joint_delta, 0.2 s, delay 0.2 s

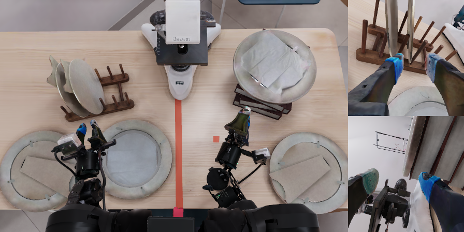R joints 1 3 -20 51 76 36 56, 323 -191 132, 90 -42 11, 1 -23 -97, 51. L joints 16 -29 16 81 -55 6 -27, 306 245 117, 97 12 -21, 19 -92 35, 26. Camera 7 3 998, 34 1 -94, -2 -100 -1

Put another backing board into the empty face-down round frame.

R515484522505582510456499 L500500500500500500500499
